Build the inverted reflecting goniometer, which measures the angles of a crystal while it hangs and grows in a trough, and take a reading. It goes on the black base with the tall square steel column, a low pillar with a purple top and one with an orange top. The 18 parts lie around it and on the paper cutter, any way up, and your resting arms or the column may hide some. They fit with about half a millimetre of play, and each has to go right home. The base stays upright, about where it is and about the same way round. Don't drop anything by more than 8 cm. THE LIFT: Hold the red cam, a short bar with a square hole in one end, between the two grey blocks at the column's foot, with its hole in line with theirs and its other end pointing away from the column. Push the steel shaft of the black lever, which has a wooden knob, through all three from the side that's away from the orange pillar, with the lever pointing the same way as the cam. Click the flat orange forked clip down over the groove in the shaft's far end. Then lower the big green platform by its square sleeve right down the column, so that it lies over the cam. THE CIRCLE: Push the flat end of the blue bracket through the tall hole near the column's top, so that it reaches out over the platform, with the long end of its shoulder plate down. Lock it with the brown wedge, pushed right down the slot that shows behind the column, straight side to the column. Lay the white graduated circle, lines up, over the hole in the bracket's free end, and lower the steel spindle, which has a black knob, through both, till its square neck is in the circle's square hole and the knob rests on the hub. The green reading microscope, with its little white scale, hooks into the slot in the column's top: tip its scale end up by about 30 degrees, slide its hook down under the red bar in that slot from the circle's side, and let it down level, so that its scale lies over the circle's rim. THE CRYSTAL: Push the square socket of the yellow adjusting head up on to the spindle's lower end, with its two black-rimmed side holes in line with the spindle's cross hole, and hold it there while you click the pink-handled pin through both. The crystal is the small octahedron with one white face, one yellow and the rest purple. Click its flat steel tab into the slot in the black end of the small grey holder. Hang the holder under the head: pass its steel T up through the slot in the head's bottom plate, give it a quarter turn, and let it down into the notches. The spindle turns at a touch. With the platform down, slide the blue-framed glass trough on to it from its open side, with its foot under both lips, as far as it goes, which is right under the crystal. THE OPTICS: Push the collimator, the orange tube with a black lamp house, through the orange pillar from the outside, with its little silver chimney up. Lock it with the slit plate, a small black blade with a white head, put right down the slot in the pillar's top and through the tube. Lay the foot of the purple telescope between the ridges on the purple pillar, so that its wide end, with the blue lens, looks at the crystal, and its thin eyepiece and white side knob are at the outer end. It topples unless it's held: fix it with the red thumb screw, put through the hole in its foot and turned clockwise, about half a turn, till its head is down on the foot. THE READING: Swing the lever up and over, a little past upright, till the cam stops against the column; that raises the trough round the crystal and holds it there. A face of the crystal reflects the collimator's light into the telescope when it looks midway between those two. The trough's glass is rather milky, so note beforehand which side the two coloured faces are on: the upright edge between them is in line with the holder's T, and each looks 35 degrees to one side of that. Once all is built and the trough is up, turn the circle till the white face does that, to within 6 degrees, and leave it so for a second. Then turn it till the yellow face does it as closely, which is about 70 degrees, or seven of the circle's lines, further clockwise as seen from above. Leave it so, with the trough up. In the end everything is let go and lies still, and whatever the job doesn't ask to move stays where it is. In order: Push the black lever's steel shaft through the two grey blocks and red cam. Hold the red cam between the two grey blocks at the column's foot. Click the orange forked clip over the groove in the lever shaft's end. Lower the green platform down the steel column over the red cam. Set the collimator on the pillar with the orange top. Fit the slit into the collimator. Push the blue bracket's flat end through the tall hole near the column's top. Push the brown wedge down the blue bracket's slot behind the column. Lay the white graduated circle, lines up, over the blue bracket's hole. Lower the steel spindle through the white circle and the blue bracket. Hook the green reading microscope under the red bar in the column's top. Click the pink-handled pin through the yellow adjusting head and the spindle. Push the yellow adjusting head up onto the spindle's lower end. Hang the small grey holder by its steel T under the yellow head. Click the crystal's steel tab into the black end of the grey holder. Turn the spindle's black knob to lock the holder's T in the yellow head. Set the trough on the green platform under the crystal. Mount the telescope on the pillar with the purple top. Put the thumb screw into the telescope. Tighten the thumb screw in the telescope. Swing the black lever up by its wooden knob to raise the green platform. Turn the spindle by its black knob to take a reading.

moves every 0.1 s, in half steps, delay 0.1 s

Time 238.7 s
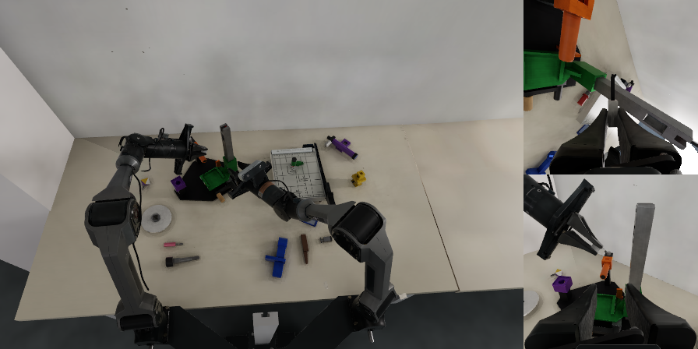C559 R482712383432522570573504568029 L458710402573555541523424561009

L476466539475470464491
L477476538475472464491
L476482535472472465491
L478496533470474465491
L478504533470474465491
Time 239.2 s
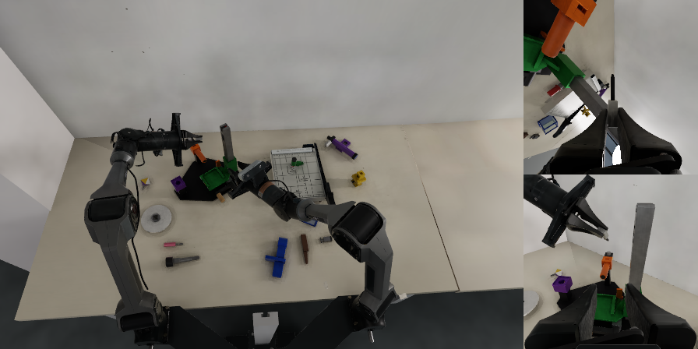C559 R482712383432522570573504568029 L454705410575546547494434575009

L479514531469474467491
L478520529469474467491
L478522529468476469491
L477524530468476469491
L475524529466476468491
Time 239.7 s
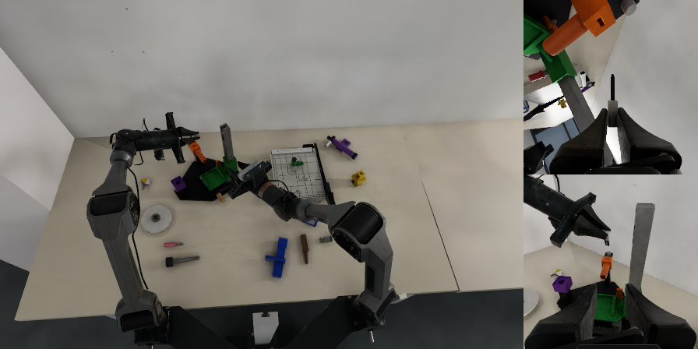C559 R482712383432522570573504568029 L451709415575543550471454584009

L476524528467476466491
L478522524470478468491
L479520523473480472491
L481516519477484477491
L486510512486488484491
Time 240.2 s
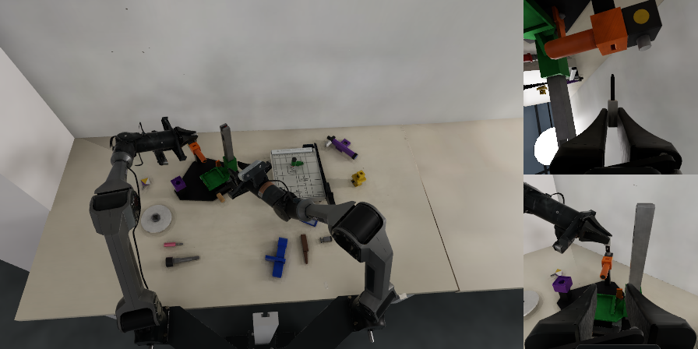C559 R482712383432522570573504568029 L447714420575540553450481585009

L487508511488490486491
L487508511489490484491
L483512513485488482491
L483514513485488482491
L486510512488490486491
